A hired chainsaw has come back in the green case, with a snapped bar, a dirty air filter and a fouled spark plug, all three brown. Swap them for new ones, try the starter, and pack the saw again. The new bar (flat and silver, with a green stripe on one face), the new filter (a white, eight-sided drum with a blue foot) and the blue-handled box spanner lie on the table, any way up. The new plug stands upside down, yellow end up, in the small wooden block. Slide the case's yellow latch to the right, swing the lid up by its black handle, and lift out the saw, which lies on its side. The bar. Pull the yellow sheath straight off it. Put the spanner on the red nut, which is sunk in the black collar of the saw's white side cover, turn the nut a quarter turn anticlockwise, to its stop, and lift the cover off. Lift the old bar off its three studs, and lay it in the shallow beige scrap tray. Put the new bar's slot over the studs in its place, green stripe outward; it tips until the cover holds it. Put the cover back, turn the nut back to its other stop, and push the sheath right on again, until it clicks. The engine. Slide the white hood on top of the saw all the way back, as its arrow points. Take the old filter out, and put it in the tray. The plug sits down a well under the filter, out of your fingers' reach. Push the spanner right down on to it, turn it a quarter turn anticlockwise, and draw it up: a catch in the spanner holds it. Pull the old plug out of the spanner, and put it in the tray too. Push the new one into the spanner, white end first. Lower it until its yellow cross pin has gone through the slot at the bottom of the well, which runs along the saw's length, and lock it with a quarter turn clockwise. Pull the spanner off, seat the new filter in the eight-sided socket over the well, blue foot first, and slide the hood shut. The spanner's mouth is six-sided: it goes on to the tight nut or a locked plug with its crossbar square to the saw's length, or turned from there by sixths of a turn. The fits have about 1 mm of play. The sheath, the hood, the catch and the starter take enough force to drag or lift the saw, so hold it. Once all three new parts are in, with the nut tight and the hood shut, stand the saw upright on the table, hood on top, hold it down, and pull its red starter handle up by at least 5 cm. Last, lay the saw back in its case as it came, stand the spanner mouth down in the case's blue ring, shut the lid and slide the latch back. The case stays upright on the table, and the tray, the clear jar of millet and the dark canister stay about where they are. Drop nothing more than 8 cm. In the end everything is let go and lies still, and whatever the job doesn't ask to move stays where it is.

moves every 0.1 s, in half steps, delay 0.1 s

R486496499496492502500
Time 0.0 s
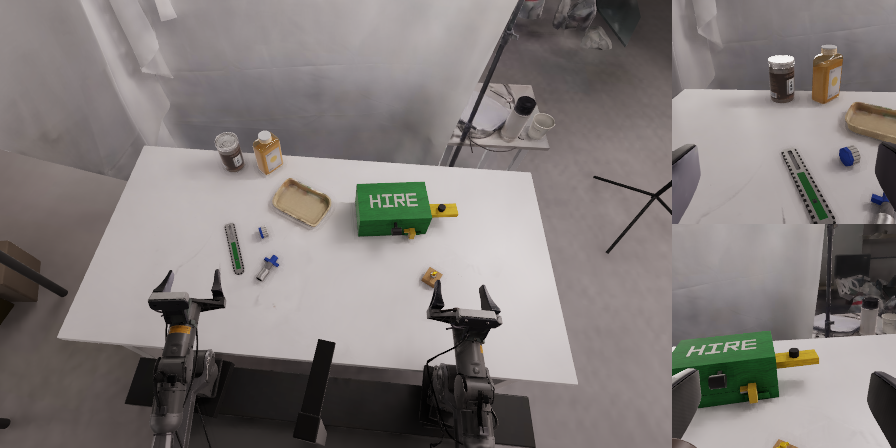C559 R571706337507507600599510492100 L414709345495515599600505504100

R470490496490484505500
R450478501484472507500
R436462507481466511500
R434462532477468511460
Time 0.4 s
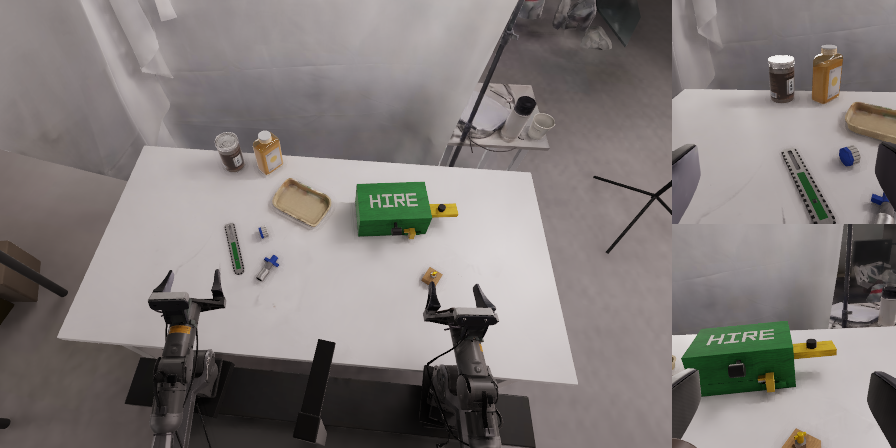C559 R566705337497513599599512502100 L414709345495515599600505504100

R437468550474472509460
R449474553478478509460
R457484562482486507460
R464494572484492505460
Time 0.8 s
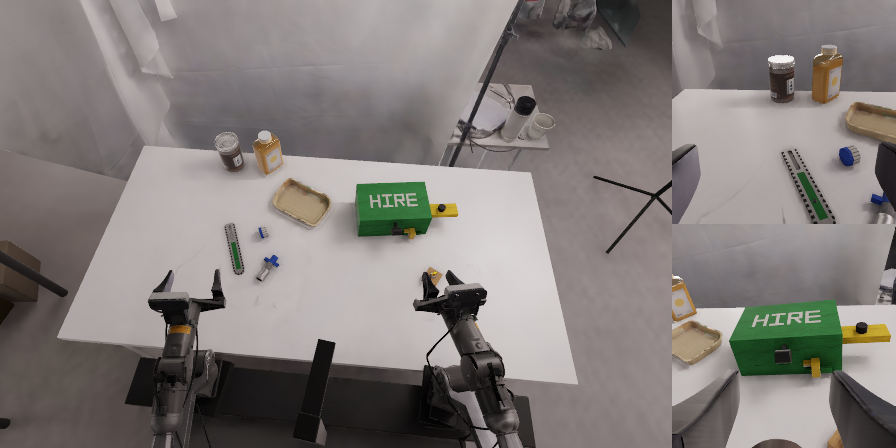C559 R556703343481528594597518514045 L414709345495515599600505504100

R464500582486494503465
R475494559492496502480
R479502559496500500500
R482514567494502498500
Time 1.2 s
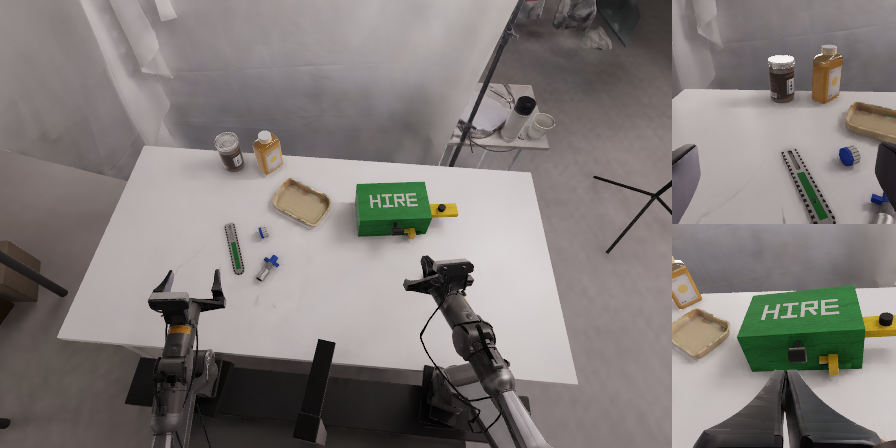C559 R551704354477537590596522515000 L414709345495515599600505504100

R478522579492502498500
R482530579494504496500
R484538577494506494500
R488544573494506492500
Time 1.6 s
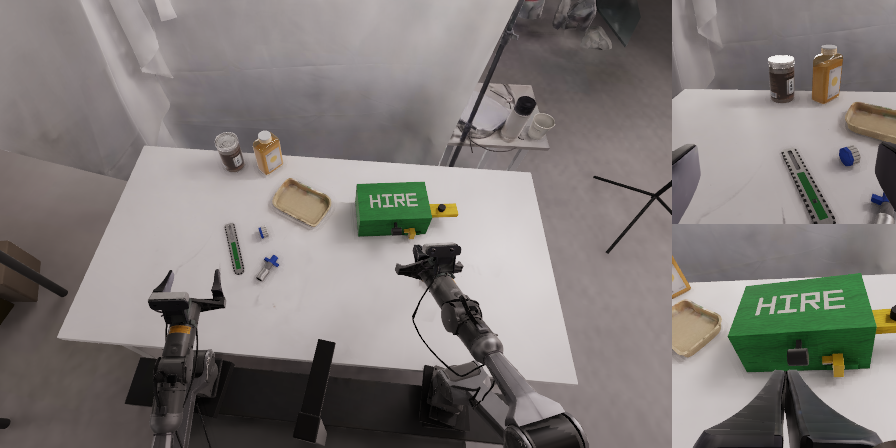C559 R549711364479544587597521512000 L414709345495515599600505504100

R493526552498506494500
R497534548498506494500
R497542552500506492500
R499556558497508490500
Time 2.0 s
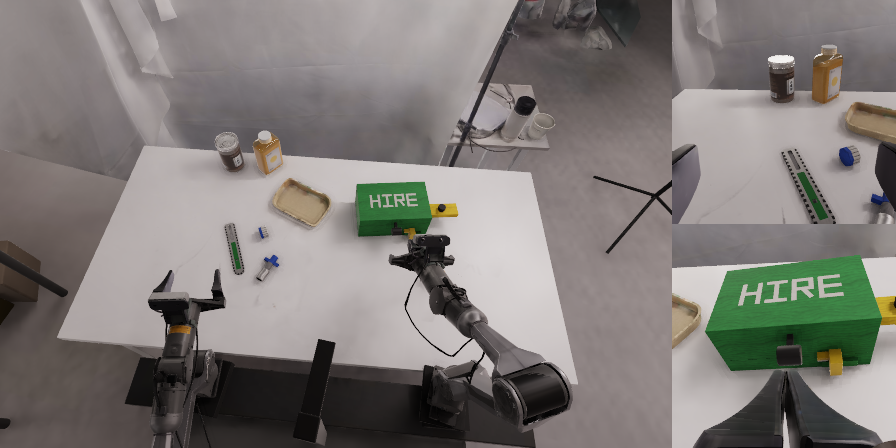C559 R548721373485551585598518507000 L414709345495515599600505504100

R496536544500504494500
R500538540500506492500
R504550540500508492500
R507564546497508488500
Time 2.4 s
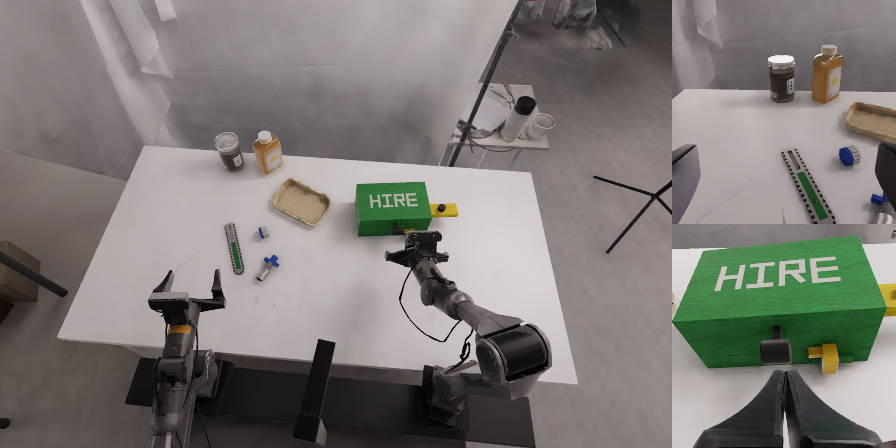C559 R548729378489554584599513504000 L414709345495515599600505504100

R506542534500506492500
R506538530502504492500
R508538528502504492500
R507540526501504490500
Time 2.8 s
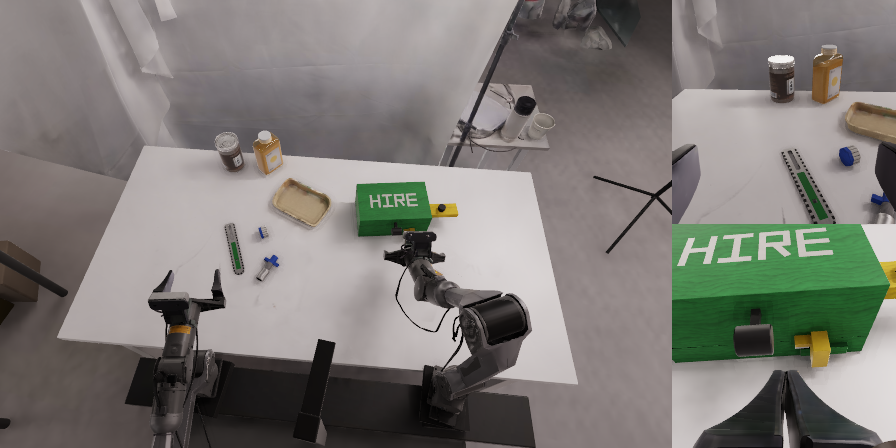C559 R550739382495557582600508500000 L414709345495515599600505504100

R507534524502504492500
R505526522502504494500
R503518518502502496500
R503514516502502496500
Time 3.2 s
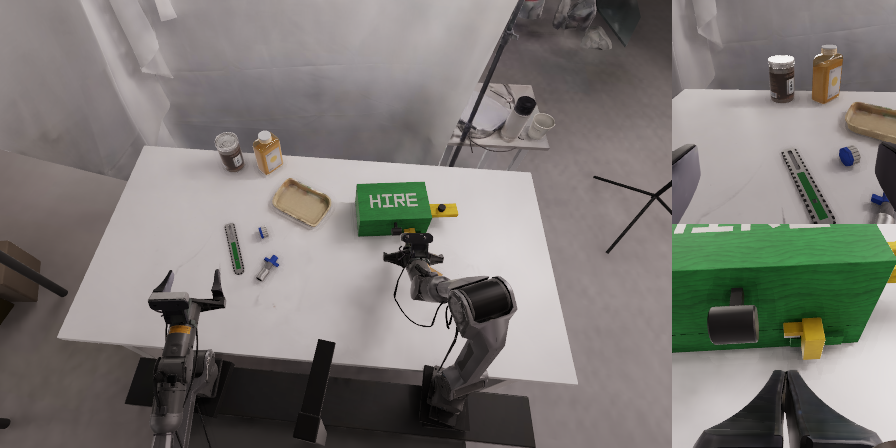C559 R552746385500558581600504497000 L414709345495515599600505504100

R501512516
R503512516504502496500
R503512516504502496500
R503512516502502496500
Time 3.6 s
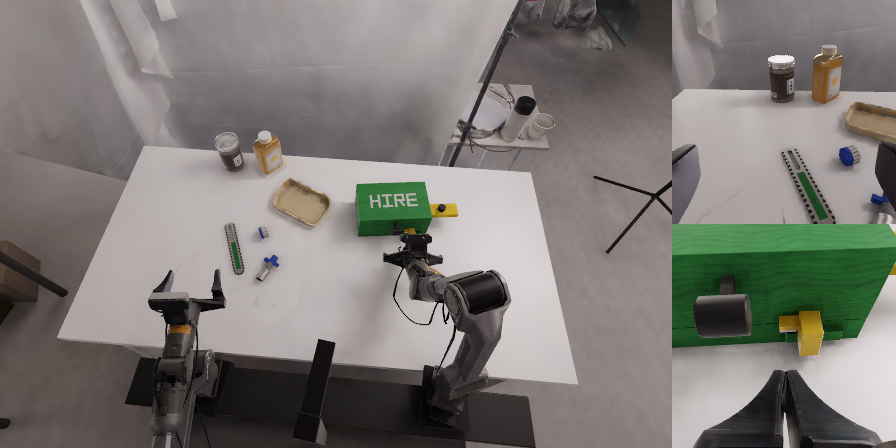C559 R552749385501559581600502497000 L414709345495515599600505504100

R501510514
R501504512
R501500512
R499496512
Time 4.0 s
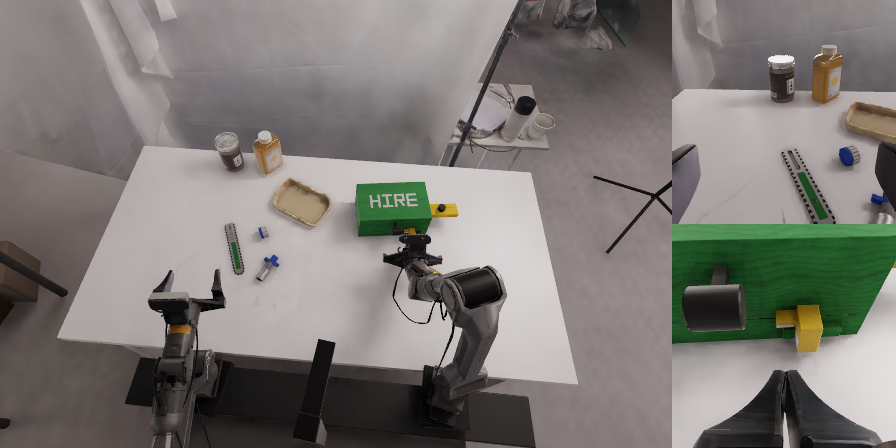C559 R553750386502559581600501496000 L414709345495515599600505504100

R499496510
R499496510
R501498510
R500498508
R500498504
hold
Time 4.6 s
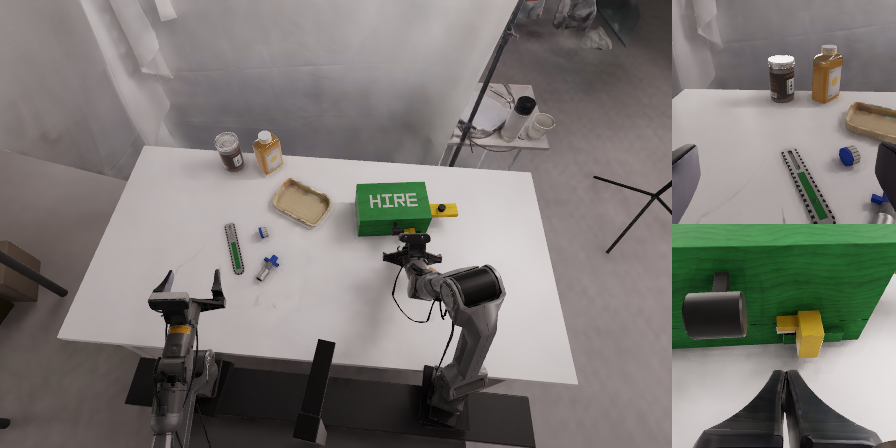C559 R553750387502558581600501496000 L414709345495515599600505504100

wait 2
R501508514502502498500
R504516528
R504520536
R502522538
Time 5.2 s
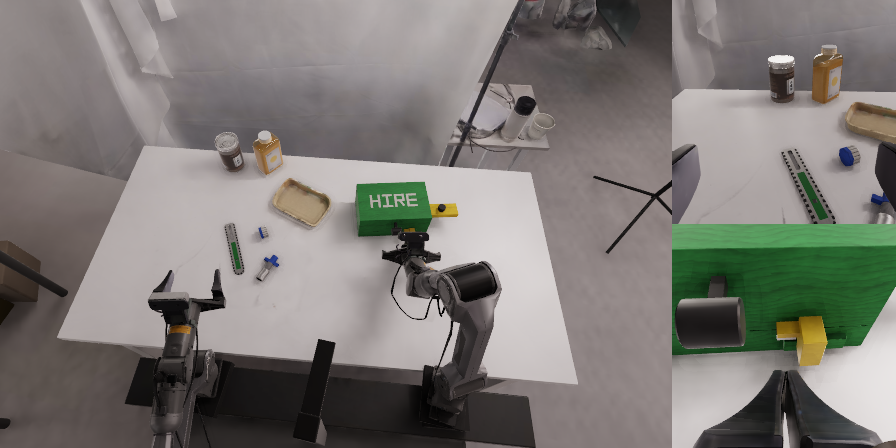C559 R552752390504558582600500495000 L414709345495515599600505504100

R504520536
R504518532
R515510519
R527504511
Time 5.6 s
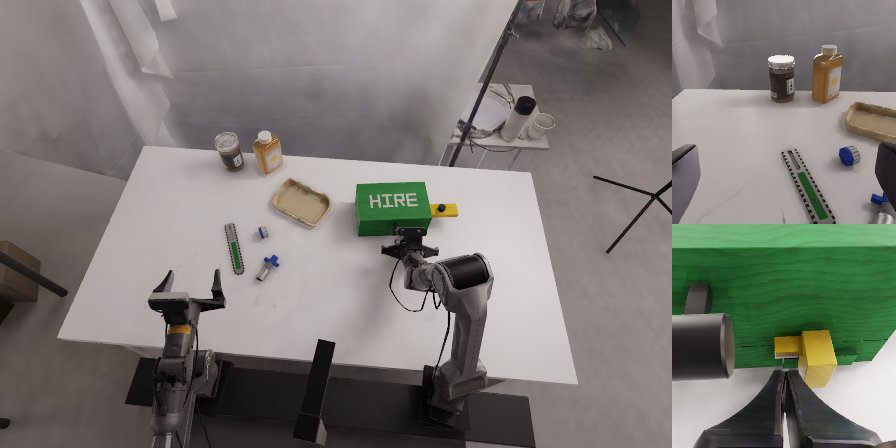C559 R553755395504558582600499495000 L414709345495515599600505504100

R536502504
R540502502
R542502500
R542502496
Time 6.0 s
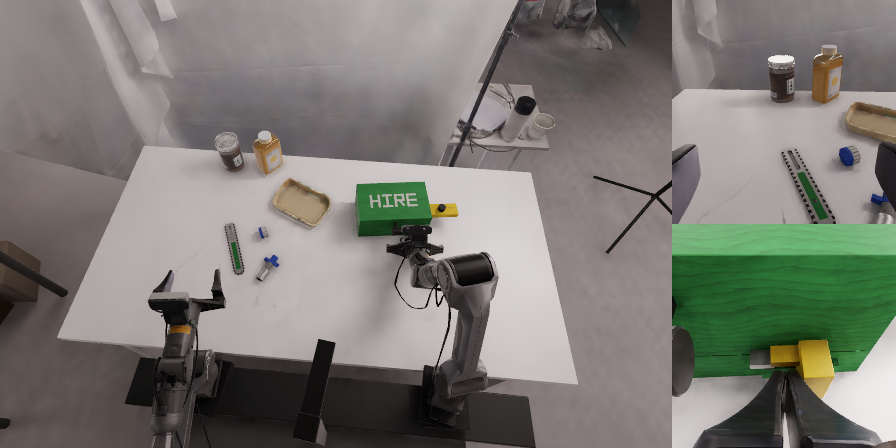C559 R557755397503557582600499497000 L414709345495515599600505504100

R530504494
R520504493
R511492477500506502500
R504482460500506504500
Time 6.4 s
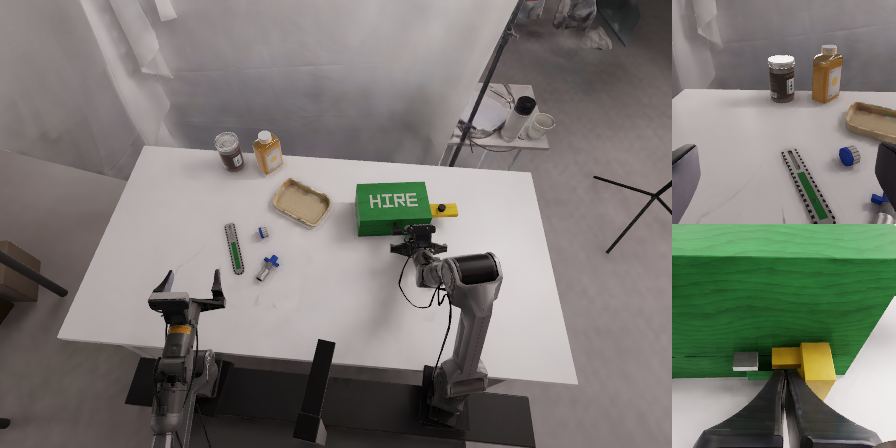C559 R559755397502557582600498499000 L414709345495515599600505504100

R495466440
R482452431500502504500
R472442423502496504500
R463440416502490504500
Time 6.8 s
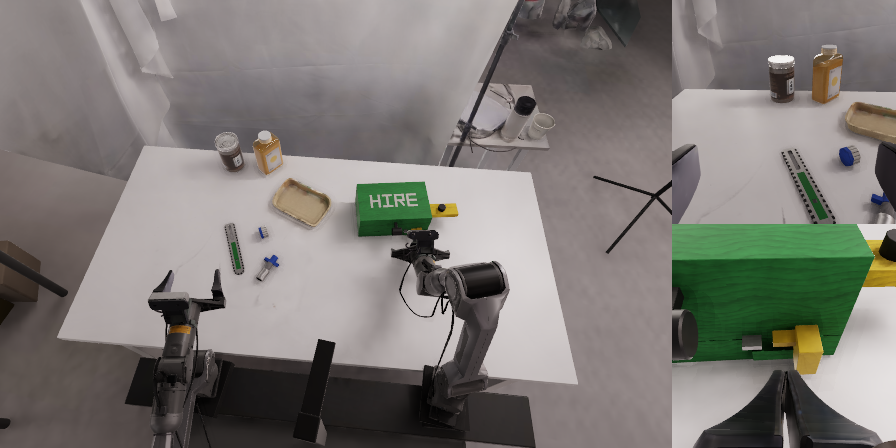C559 R558748388502555583600501497000 L414709345495515599600505504100

R455438414502486504540
R451440417504484504540
R455458452504488502540
R461476486502492500524
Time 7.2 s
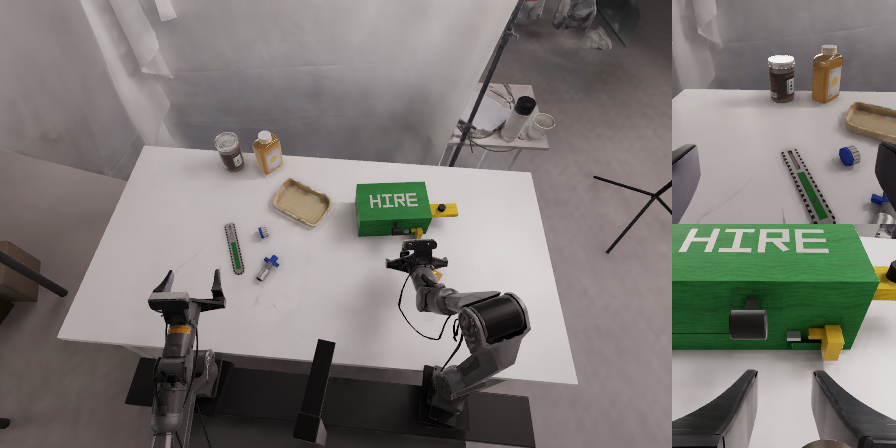C559 R550737377494551586600502505045 L414709345495515599600505504100

R471496514502498500510
R477502527
R484506531502502498500
R488506529
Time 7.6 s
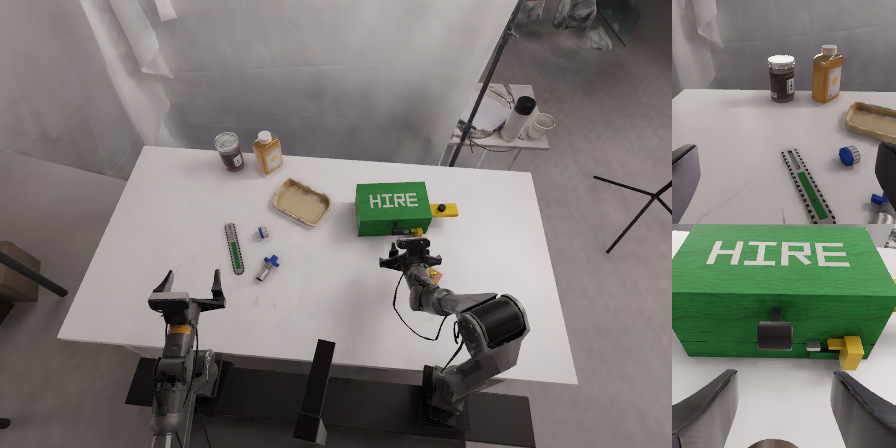C559 R546736380494551586600502506055 L414709345495515599600505504100

R491504523
R495504516
R495504514
R495506514
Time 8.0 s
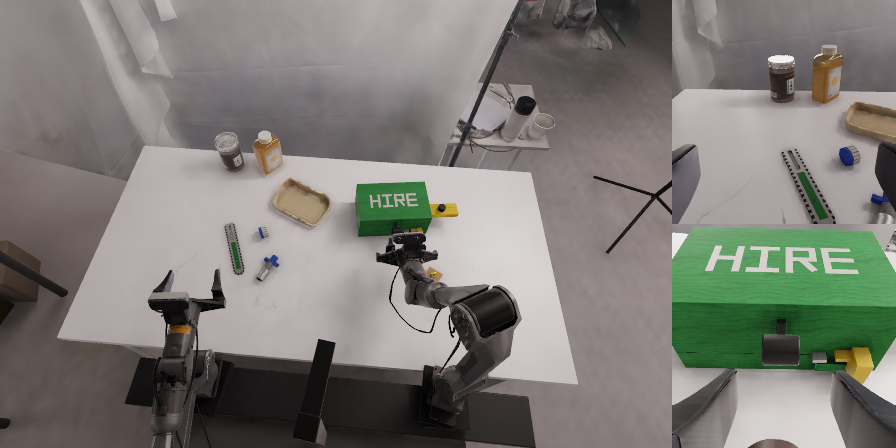C559 R545737384495550586600501505055 L414709345495515599600505504100

R493506516502502498500
R493504516
R497502510
R498500504
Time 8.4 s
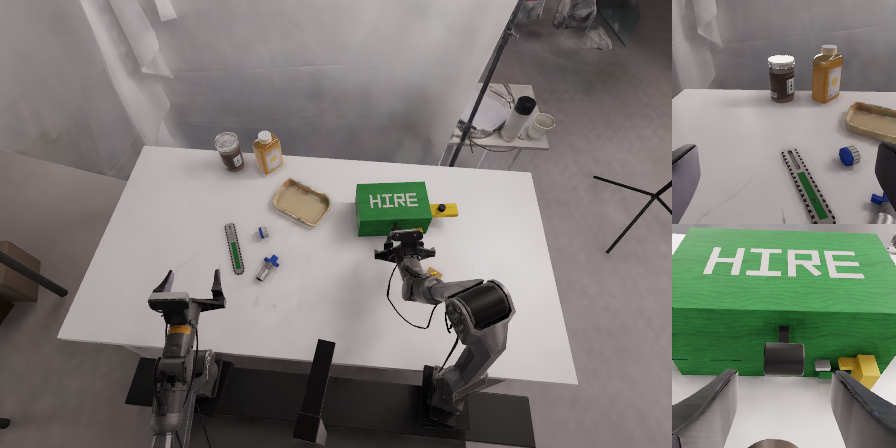C559 R544738386497550587600500504055 L414709345495515599600505504100

hold
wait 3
R497510518
R498520538
R497526548498498502500
